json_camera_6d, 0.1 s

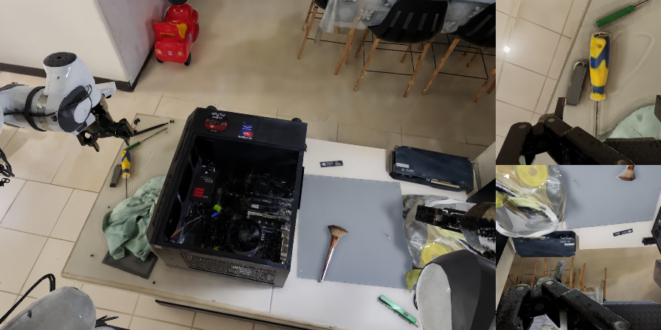R 362 96 593, 10 4 99, -98 -18 11, 87. L -416 -57 1016, 0 52 85, 97 -20 12, 88. Camera 966, 0 -52 -85
{"right": {"position": [0.362, 0.096, 0.593], "rotation": [-0.188, 0.982, -0.022, -0.977, -0.184, 0.111], "gripper": 0.087}, "left": {"position": [-0.416, -0.057, 1.016], "rotation": [-0.229, -0.831, 0.507, 0.973, -0.197, 0.116], "gripper": 0.088}}

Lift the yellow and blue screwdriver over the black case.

{"right": {"position": [0.362, 0.096, 0.593], "rotation": [-0.188, 0.982, -0.022, -0.977, -0.184, 0.111], "gripper": 0.087}, "left": {"position": [-0.416, -0.057, 1.016], "rotation": [-0.226, -0.833, 0.505, 0.974, -0.194, 0.114], "gripper": 0.088}}
